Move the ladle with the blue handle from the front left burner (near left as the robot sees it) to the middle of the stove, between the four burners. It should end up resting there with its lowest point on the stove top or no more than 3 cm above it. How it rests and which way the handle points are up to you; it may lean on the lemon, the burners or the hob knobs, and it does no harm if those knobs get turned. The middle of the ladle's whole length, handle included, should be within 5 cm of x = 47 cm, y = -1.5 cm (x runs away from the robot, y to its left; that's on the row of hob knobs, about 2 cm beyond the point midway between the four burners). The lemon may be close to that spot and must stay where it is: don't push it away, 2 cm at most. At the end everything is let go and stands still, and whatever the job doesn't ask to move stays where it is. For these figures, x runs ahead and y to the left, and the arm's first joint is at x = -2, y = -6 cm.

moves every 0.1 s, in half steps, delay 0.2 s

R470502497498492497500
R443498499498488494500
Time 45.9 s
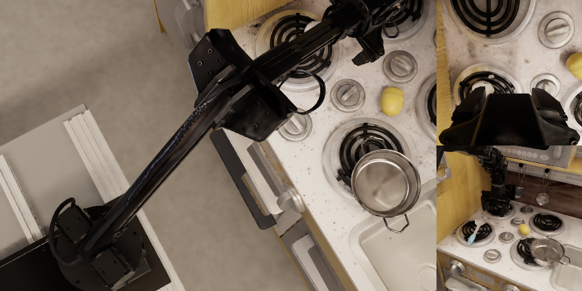C577 R543711340494600507446490584056

R452496502499490496500
R449486512501488492500
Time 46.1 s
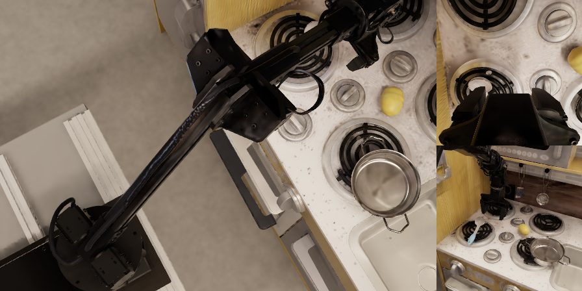C577 R540714338492600505445492583056

R441490507500486490500
R445492505498488494500
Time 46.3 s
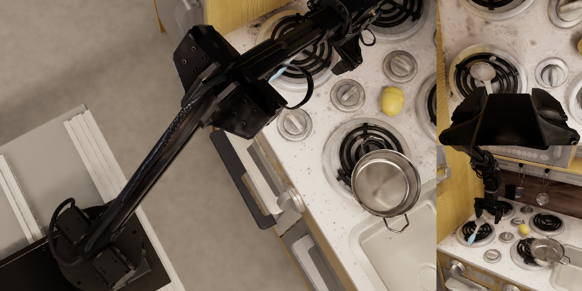C577 R535714337493600503441494581056

R454494508501488494500
R462498505503490493500
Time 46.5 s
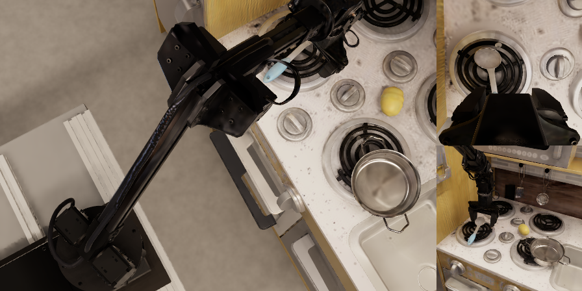C577 R529714336495600501437496578056

R467500502501492494500
R473498504501494494500
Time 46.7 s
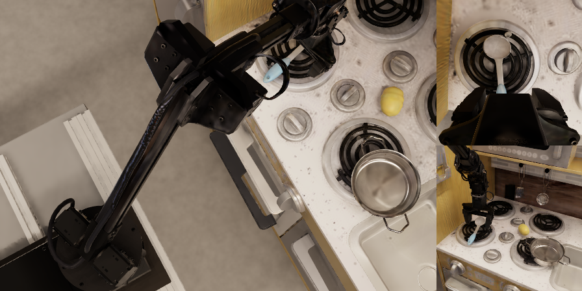C577 R525715335496600500434498575056

R480496507503496493500
R489496508
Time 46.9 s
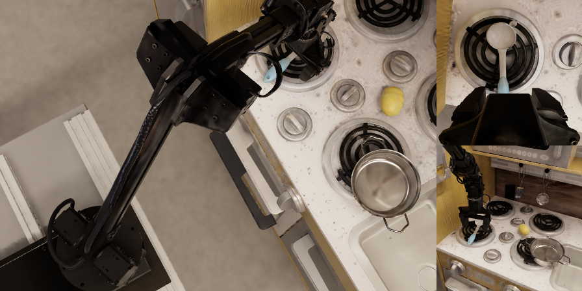C577 R523716334497600499431499572056

R493498510
R495504511
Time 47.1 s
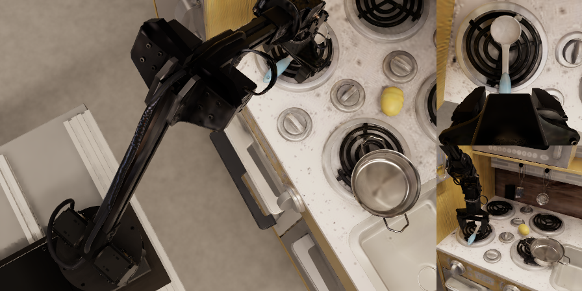C577 R521716334499600498429500570056

R496506508
R495510506
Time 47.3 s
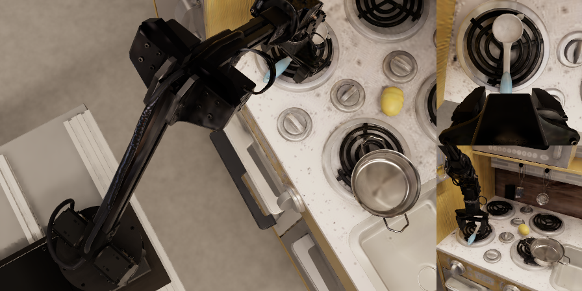C577 R521716334499600498429501570056

R495508506
R496504508
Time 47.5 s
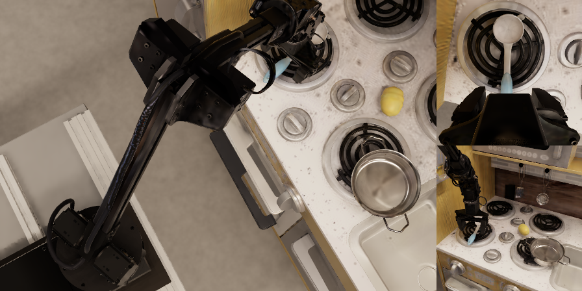C577 R521717334500600499429500570056

R499500508
R499500508
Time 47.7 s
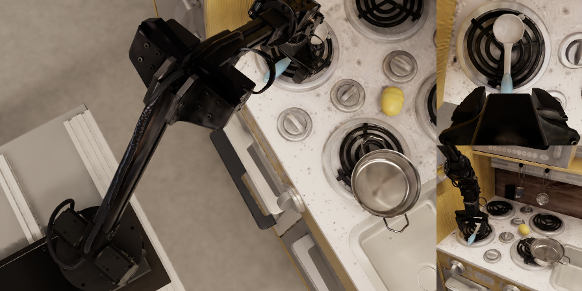C577 R520717334500600500428500570056

R499500508
R499500508
R497498507
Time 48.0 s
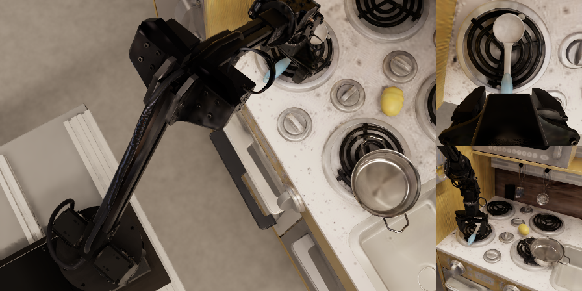C577 R520717334500600500429500570056

R498498504
hold
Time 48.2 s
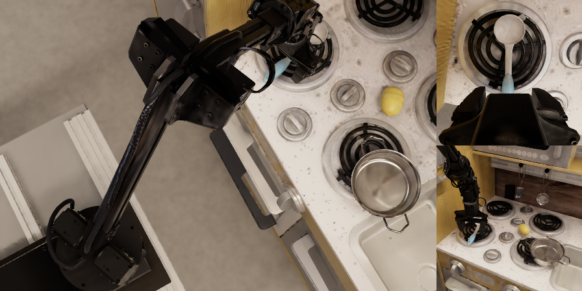C577 R520717334501600500429500571056

hold
hold
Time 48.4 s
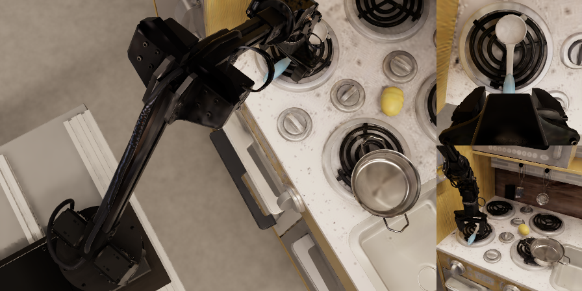C577 R520717335501600500429500571056

R495516496
R492532489
R490536485
R490534485
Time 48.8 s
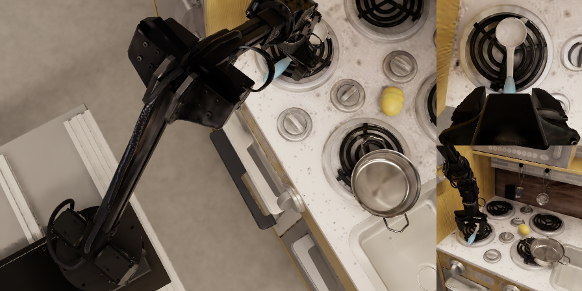C577 R520720335502600502429500571056

R493524493498498501494
R497516495498500501494
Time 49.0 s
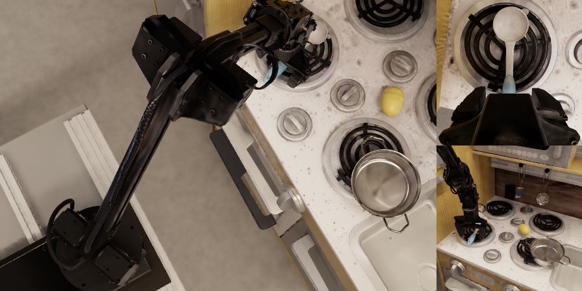C577 R519723334502600502429500571056

R498508497498500501488
R498504497498500501488
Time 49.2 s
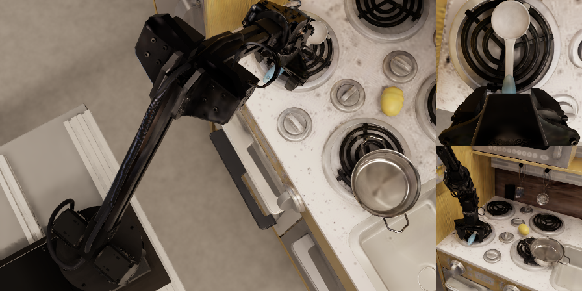C577 R519724333501600501429500571051

R499502498498500501488
R499502498498500501488
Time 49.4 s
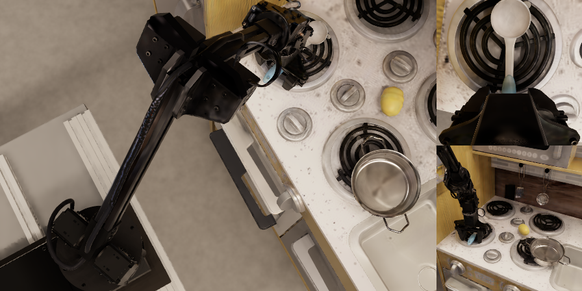C577 R518725333501600501429500571044

R499502498498500501488
R500502497498500501488
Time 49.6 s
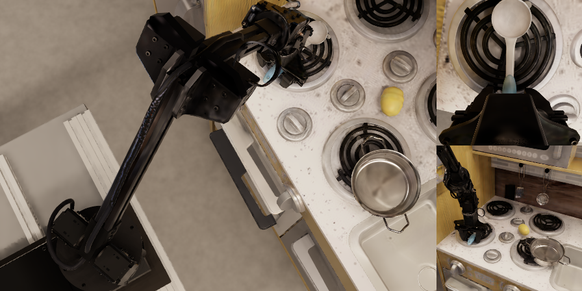C577 R518725333501600501429500571035

R500502497500500500488
R500502497500500500488
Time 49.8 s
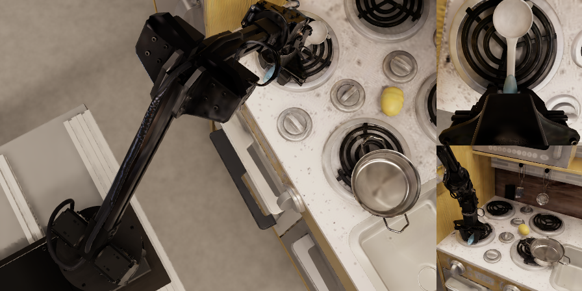C577 R518725333501600501429500571023

R500502497498500501490
R500500500500500500491
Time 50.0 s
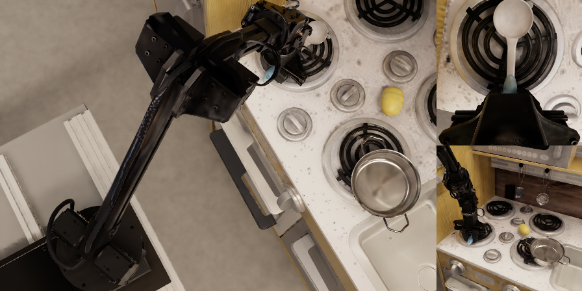C577 R518725333501600501429500570018

R500502500500500500494
R499502498500500500494
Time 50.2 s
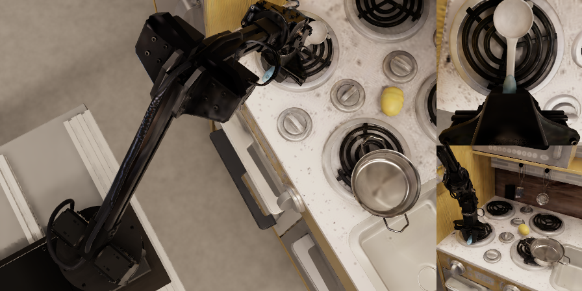C577 R518725333501600501429500570016

R499484498500500500504
R499470498
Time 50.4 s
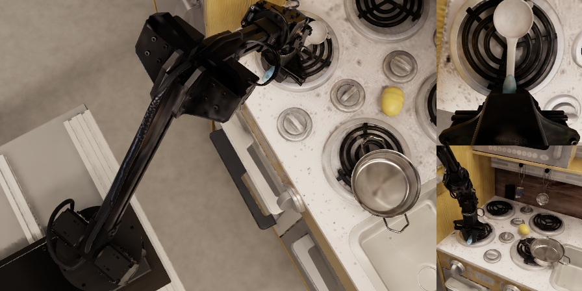C577 R518725333501600501429500570016

R501448502
R501430502
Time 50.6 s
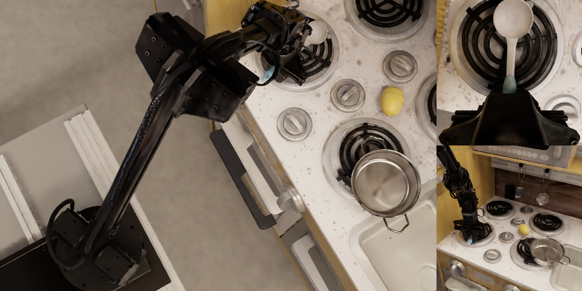C577 R518725333501600500429500570016

R505446507
R505472507
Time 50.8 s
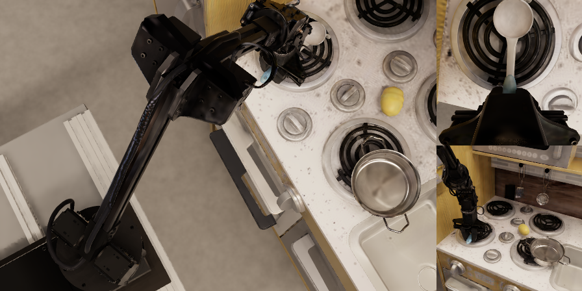C577 R517719332499600499429500571016

R501488502
R500492500
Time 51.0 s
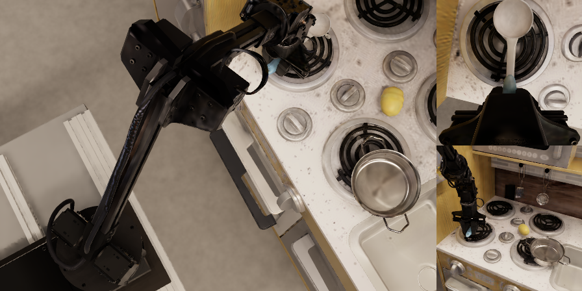C577 R518716333501600500429500571016

R500492500
R500492500
R501494502
R500496500
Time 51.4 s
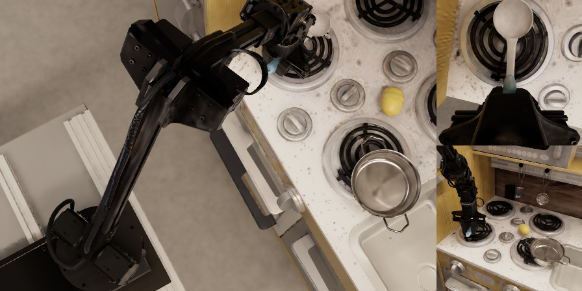C577 R518716333501600500429500571016

hold
hold
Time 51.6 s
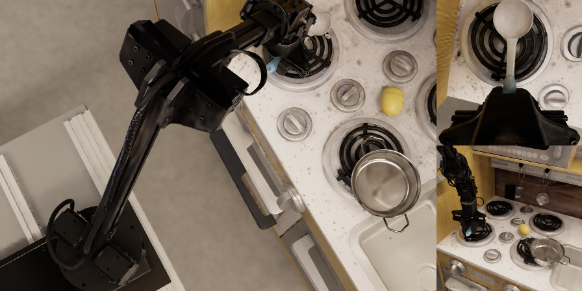C577 R518716333501600500429500571016

hold
hold
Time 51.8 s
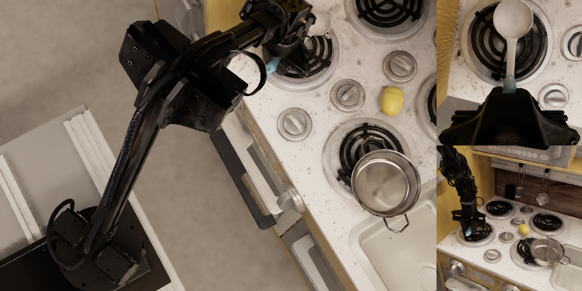C577 R518716333501600500429500571016

hold
R531504502502506499500
R561508506502514499500
R548508502502512499500
R555514498502514499500
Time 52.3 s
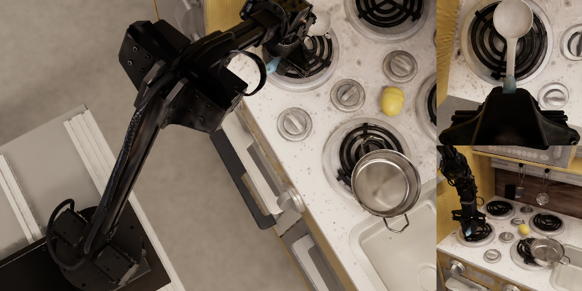C577 R519715334501600500430500571016

R569514500500516497500
R571516503500514497500
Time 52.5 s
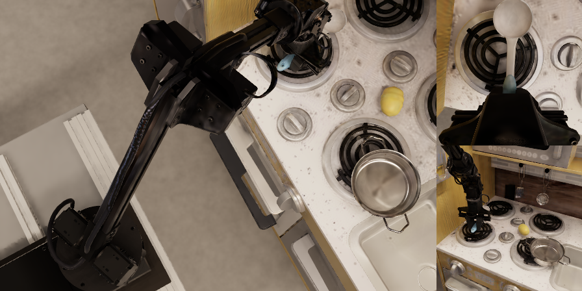C577 R525716335502600501433500574016

R573516499502516499500
R578518499502516499500
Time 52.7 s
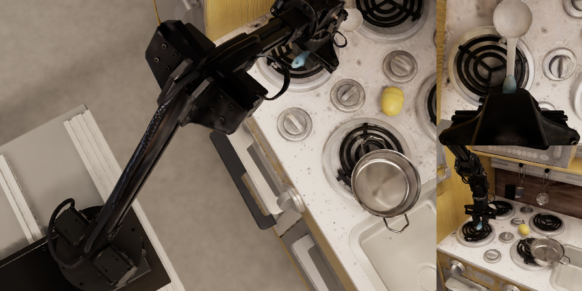C577 R530716336503600502435500576016

R572520498502516499500
R561528496500516497500
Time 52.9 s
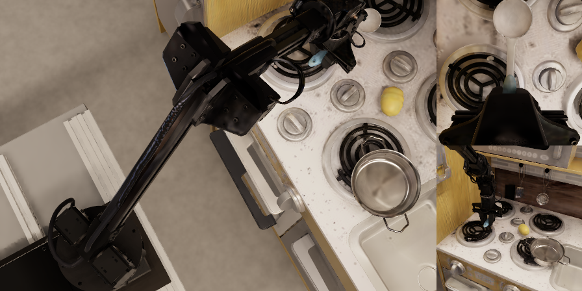C577 R539717337504600503439500580016

R548534495500514497500
R538534495500512500500
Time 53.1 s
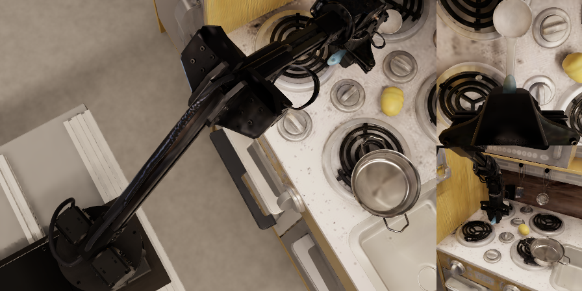C577 R544718337505600503443500582016

R531528495500510500500
R519520496500506500500
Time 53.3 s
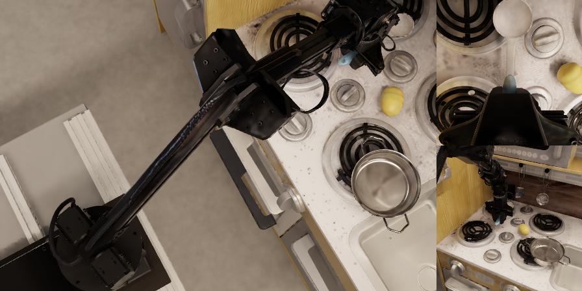C577 R548721337505600504446500584016

R512520496
R508522497
